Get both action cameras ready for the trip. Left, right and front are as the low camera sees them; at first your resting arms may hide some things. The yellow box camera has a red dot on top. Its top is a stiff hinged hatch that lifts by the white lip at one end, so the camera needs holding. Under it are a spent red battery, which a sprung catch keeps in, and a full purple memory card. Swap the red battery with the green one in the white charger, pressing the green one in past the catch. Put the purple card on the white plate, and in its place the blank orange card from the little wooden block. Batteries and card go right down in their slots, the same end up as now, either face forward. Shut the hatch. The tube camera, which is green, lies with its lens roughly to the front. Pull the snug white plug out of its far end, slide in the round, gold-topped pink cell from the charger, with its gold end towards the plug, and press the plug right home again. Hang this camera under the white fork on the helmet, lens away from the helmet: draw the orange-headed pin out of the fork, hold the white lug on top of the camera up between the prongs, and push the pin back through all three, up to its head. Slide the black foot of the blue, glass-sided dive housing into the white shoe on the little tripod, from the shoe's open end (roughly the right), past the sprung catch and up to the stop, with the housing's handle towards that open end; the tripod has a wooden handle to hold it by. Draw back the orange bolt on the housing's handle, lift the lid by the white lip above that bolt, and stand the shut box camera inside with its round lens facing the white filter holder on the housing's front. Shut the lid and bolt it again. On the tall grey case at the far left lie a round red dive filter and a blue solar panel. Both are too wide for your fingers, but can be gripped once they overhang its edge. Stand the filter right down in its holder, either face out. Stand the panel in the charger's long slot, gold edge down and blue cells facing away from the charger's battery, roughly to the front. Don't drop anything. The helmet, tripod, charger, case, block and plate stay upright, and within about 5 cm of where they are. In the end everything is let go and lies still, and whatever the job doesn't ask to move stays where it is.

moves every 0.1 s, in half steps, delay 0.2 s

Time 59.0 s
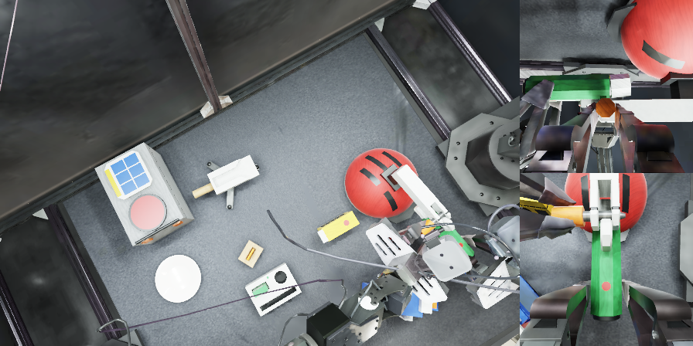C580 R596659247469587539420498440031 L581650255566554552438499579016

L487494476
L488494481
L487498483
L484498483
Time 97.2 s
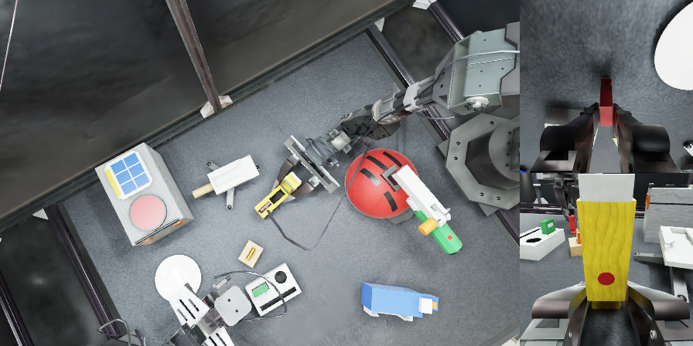C580 R513679270426516435566499425029 L486676219526594522436500577011

hold
L503496507501500498516
L508492510502500497516
L510462506504500498512
L512428503505502496500
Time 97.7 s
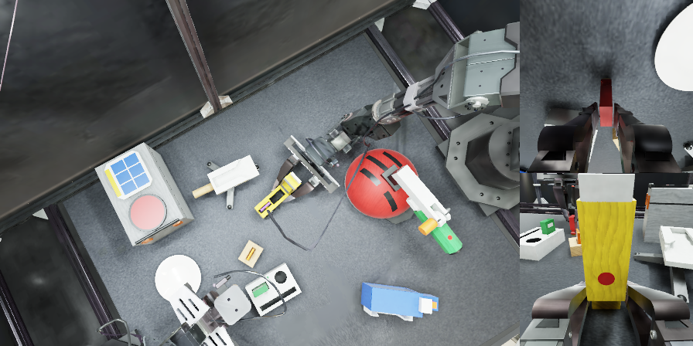C580 R513679270426516435566499425029 L486676219526594522436500577013

L540430508505512496500
L567448513502520497500
L572466513501520498500
L567478513501518498500
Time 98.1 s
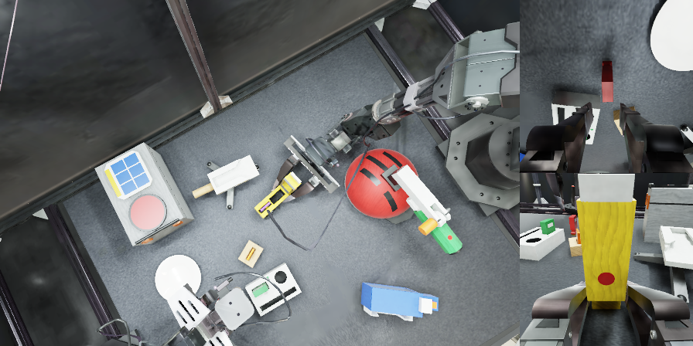C580 R513679270426516435566499425029 L488669220527594522437500578025

L563482512502516497500
L558484512502514497500
L552486511504512498500
L537486508502508497500
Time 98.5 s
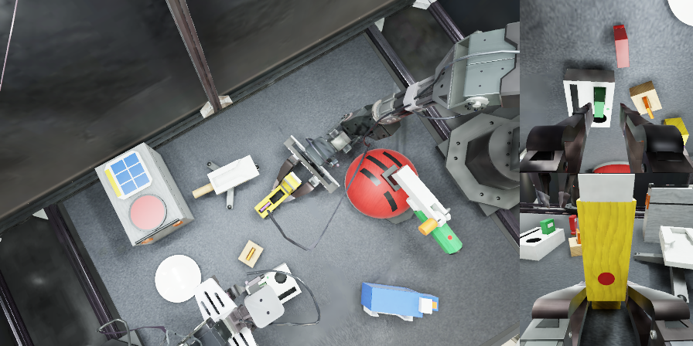C580 R513679270426516435566499425029 L499666222529594519447500585025

L523496505501506498500
L516502505
L513504506
L513504506
